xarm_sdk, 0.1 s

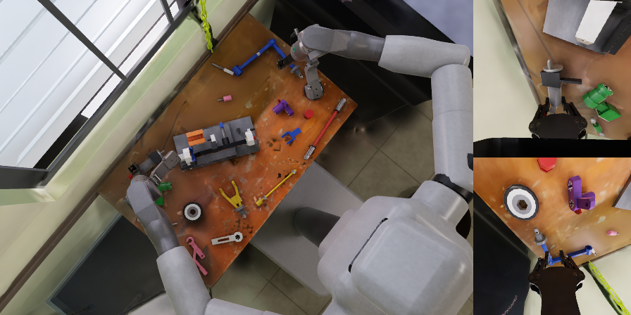R 474 -329 63, 17 5 -98, 41 90 12, 28. L 625 232 32, 37 -8 -93, -90 20 -38, 30. Camera 368 78 1330, 3 -6 -100, -78 -62 1
right.set_servo_cartesian([473.5, -328.8, 63.2, 173.1, 7.9, 154.7])
right.set_gripper_position(330)
left.set_servo_cartesian([625.1, 231.9, 32.3, -157.7, -0.2, -102.5])
left.set_gripper_position(354)

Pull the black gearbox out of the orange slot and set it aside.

right.set_servo_cartesian([476.9, -333.5, 61.3, 174.5, 9.3, 158.8])
right.set_gripper_position(322)
left.set_servo_cartesian([625.1, 231.8, 32.5, -157.7, -0.2, -102.5])
left.set_gripper_position(0)
